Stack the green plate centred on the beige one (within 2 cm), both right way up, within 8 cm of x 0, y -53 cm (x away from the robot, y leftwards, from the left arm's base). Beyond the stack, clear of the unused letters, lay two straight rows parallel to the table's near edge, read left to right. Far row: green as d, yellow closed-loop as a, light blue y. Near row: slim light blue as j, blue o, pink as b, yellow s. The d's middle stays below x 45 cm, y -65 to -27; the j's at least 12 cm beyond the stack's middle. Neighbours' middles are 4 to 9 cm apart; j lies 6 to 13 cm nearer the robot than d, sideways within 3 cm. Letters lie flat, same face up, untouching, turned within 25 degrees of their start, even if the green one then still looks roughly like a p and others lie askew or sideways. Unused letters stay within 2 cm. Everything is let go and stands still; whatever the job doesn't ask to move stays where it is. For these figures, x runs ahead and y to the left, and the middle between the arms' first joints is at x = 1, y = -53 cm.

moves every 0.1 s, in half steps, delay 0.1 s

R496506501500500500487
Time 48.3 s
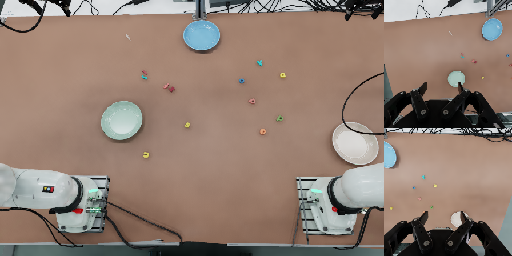C571 R634660398500599489600500502090e632593287 L381642393499600498600501490089e371589278

R491514505500498500487
R468548514503496500487
R445580525503492500500
R419618537506490500500
R403642543506488500500
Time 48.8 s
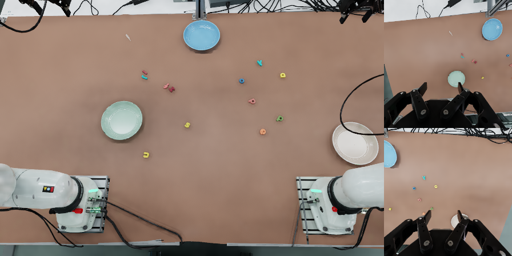C571 R628668401500600490600501506076e631594290 L381642393499600498600501490089e371589278

R395656546506488500500
R395658546506488500500
R401654547506488500500
R402650548507488499500
R406648550507488499500
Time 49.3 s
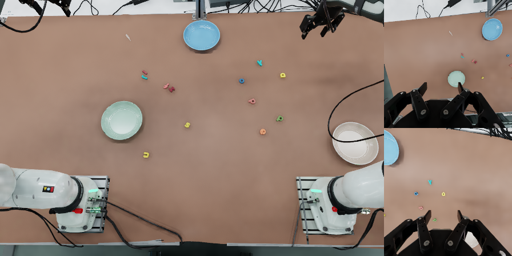C571 R608698410499600493599502515076e627599300 L381642393499600498600501490089e371589278

R405648551509488498500
R403648553509486498500
R401648557509486498500
R401646560507488499500
R402644564507488499500
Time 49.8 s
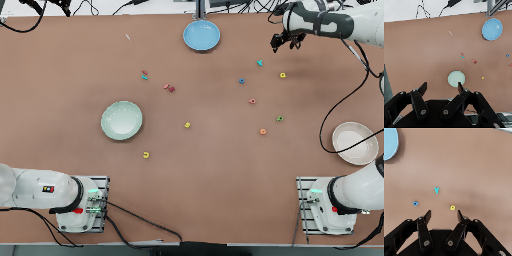C571 R589727417500600497597501525076e621611314 L381642393499600498600501490089e371589278

R420636560507490499500
R436630554504494499500
R461606541
R480584532
R493558526
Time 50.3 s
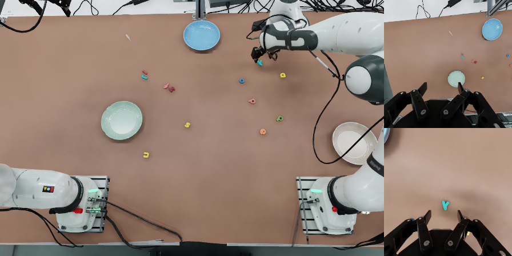C571 R577752422499600497595501530076e615625326 L381642393499600498600501490089e371589278

R500538521
R500520518
R501508517
R500500516
R502498514
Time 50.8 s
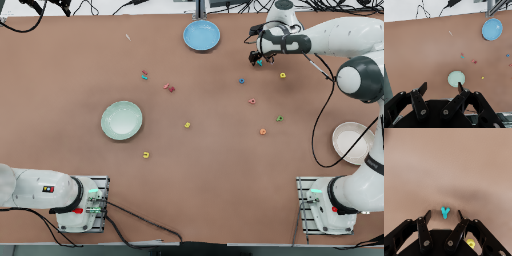C571 R577757423499600498595502530076e615630329 L381642393499600498600501490089e371589278

R500498513
R502500512
R501500510
R501502507
R498502504
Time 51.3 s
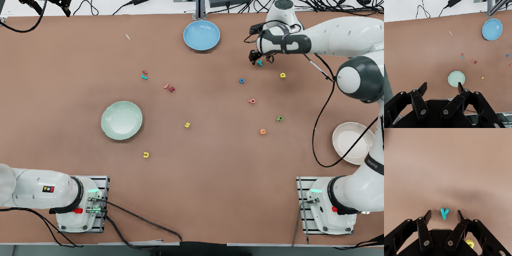C571 R577757425500600499596500529076e614631329 L381642393499600498600501490089e371589278

hold
hold
hold
hold
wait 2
R503500497500498500460
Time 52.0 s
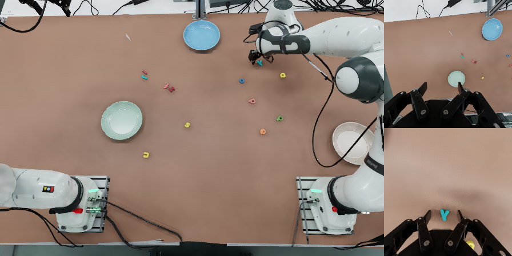C571 R577757425500600499596500529076e614631329 L381642393499600498600501490089e371589278

R505500496500498500460
R505500496500500500460
R505500496500500500460
R503500495501500502460
R502500496501500502464
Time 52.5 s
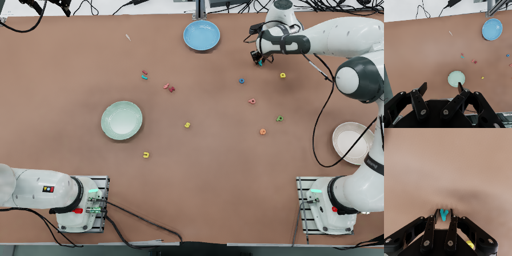C571 R577757426500600500596500529022e614631329 L381642393499600498600501490089e371589278

R502500493500498500478
R504500492500498500478
R504490492500500500478
R502478493
R497446487
R492416478
R466410445
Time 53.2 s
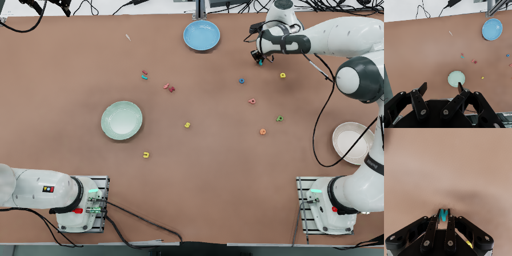C571 R577754427500600502596500529022e614628327 L381642393499600498600501490089e371589278

R441418408
R414444366494500500490
R397468341493500498490
R390482331
R391488333
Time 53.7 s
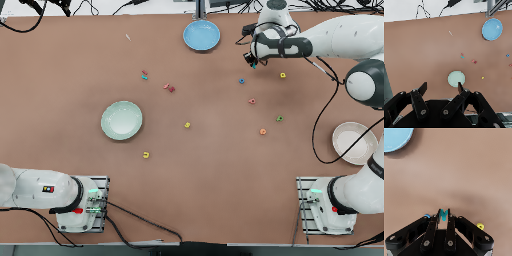C571 R560746408500600500595500530022e610618319 L381642393499600498600501490089e371589278

R395488338
R399486342
R402484350
R405484355
R425500383
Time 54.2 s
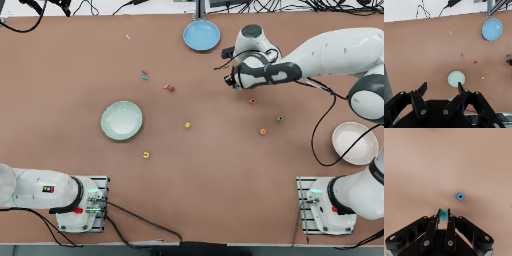C571 R535746376500600499595500530022e603611309 L381642393499600498600501490089e371589278

R444518409
R472534448
R492544475
R502542496
R502540506
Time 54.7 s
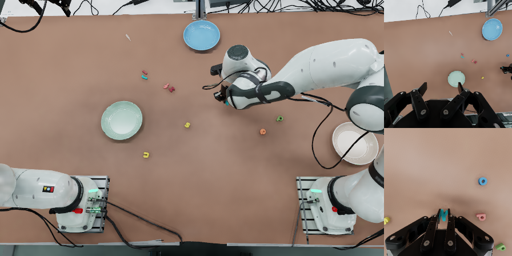C571 R530752366500600499595500530022e599611306 L381642393499600498600501490089e371589278

R501528507
R498516507
R495504507
R494498508
R494496508
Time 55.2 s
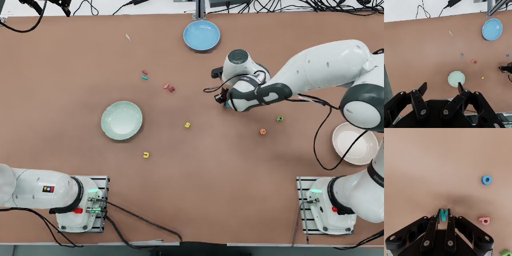C571 R531755366500600499595500530022e598613307 L381642393499600498600501490089e371589278

R494498508
R495498507
R495498507
R497498505
hold
hold
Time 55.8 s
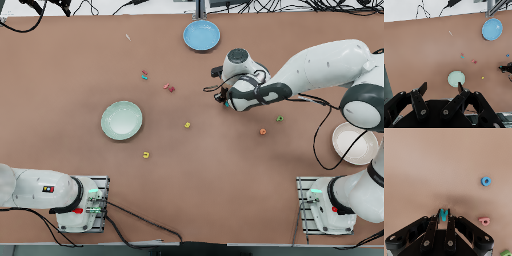C571 R530755367500600500596500529022e598613307 L381642393499600498600501490089e371589278

hold
R502504499
hold
hold
hold
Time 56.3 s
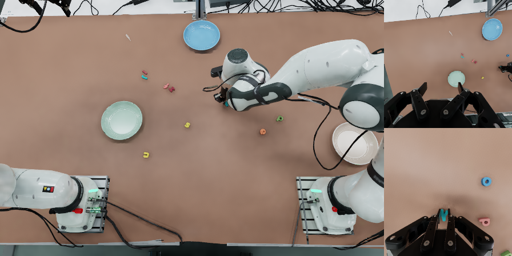C571 R530755367500600500596500529022e598613308 L381642393499600498600501490089e371589278

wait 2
R502504499
R502510499
R502510499500500500516
R499510498500500500516
R497506500500500500516
R497502500501500502510
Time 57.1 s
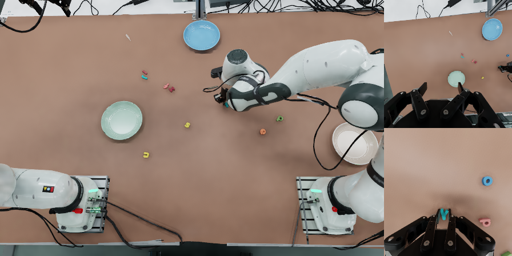C571 R530757367501600499596500530038e598613308 L381642393499600498600501490089e371589278

R497492500
R497480500
R504450507501496502500
R510422515501492502500
R541418549500476500539
R571422581498460501539
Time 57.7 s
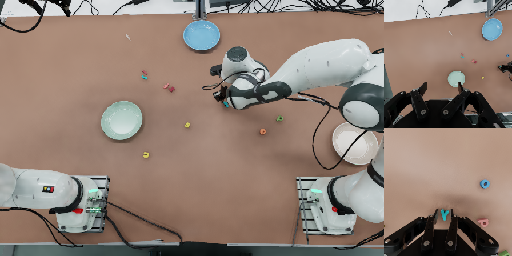C571 R531749372501600501594499535044e601612309 L381642393499600498600501490089e371589278

R602448618498444501538
R618474641496436501525
R603512623494442502511
R575540599494452502500
R532564557495468504500
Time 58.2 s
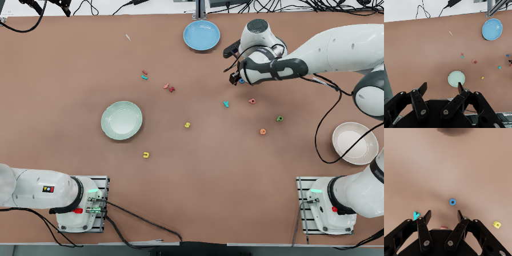C571 R552745394502600502579498562076e607613312 L381642393499600498600501490089e371589278

R501574523495478504500
R483564504498486504500
R479550500500490506500
R483528501500494506500
R488512505501494504500
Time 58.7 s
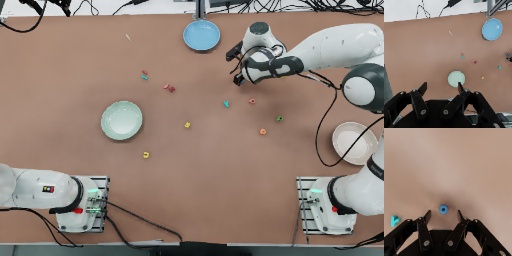C571 R553757397502600499574499567076e608620319 L381642393499600498600501490089e371589278

R490502506501494504500
R488498505501494504500
R490498503501496504500
R490500501501496504500
R490500501501496504500
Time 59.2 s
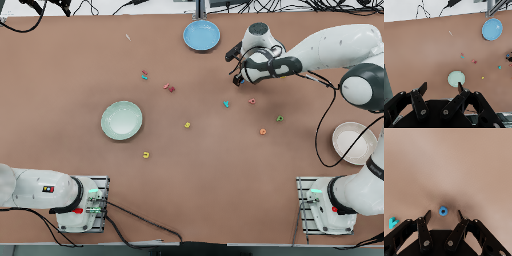C571 R553757397502600499574499567076e607621320 L381642393499600498600501490089e371589278

R492500499501496504500
R494500500
hold
hold
hold
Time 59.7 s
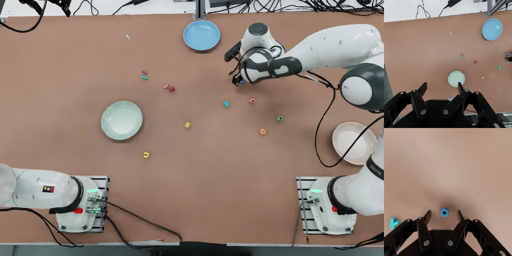C571 R552757398501600500573499569076e608621320 L381642393499600498600501490089e371589278

hold
R503500497
R502500496
R502500496
R500500494
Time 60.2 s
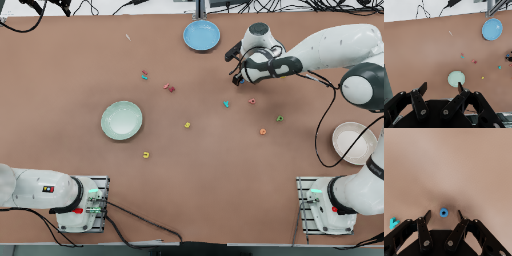C571 R552757398500600500573500569076e608621320 L381642393499600498600501490089e371589278

R499500496
R499500496
hold
hold
hold
hold
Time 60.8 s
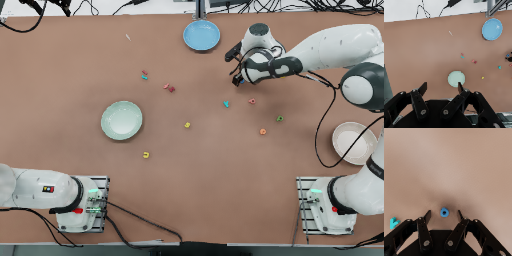C571 R552758397500600500573500569076e608621320 L381642393499600498600501490089e371589278

R500498497500500500460
R500498497500500500460
R500498497500500500460
R500498497500500500460
R499496498500500500460
